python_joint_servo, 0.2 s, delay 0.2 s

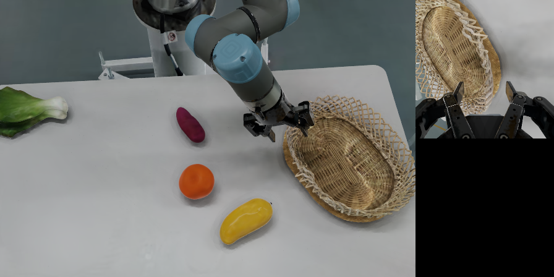R joints 146 -108 -120 -25 111 40, 347 445 86, -15 42 -89, 29 -85 -45, 70. Camera 855 461 973, -43 -18 -89, -39 92 0
arm.servo_j([2.552, -1.881, -2.087, -0.437, 1.931, 0.698])
arm.gripper.move(0.070)

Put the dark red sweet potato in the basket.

arm.servo_j([2.539, -1.864, -2.099, -0.456, 1.909, 0.639])
